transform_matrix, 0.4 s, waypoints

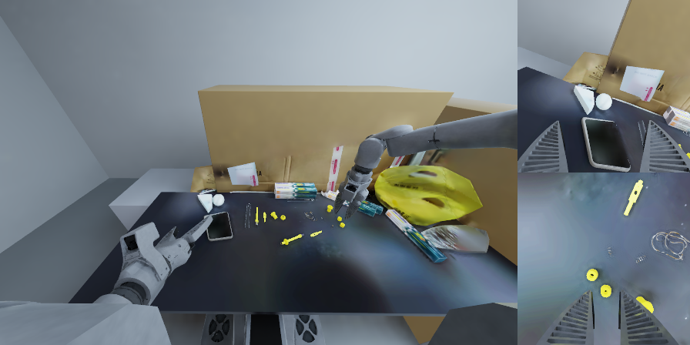R 353 -363 41, 0 0 -100, 70 72 0, 37. L 208 245 152, 92 -4 -39, 11 -93 34, 119. Base. Camera -116 23 578, 83 0 -55, 0 -100 1
right matrix: -0.717 0.697 -0.001 0.353 0.697 0.717 0.001 -0.363 0.001 0.000 -1.000 0.041; gripper: 0.037
left matrix: 0.372 0.108 0.922 0.208 0.358 -0.933 -0.035 0.245 0.856 0.343 -0.386 0.152; gripper: 0.119
base: 0.000 0.000 0.000

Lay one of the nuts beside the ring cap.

right matrix: -0.720 0.694 -0.003 0.352 0.694 0.720 0.003 -0.363 0.004 0.000 -1.000 0.021; gripper: 0.038
base: 0.000 0.000 -0.001
